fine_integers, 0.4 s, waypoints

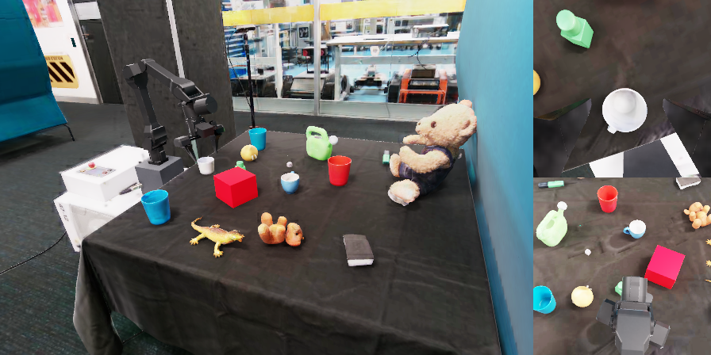R 284 -30 81, 22 -6 -97, -41 -91 -4, 86. Camera 1005 -913 536, -42 79 -46, 90 44 -7
28421,-3046,8136,30420,-6505,3515,8600

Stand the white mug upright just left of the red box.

26735,-1864,7936,30216,-6803,2436,8600
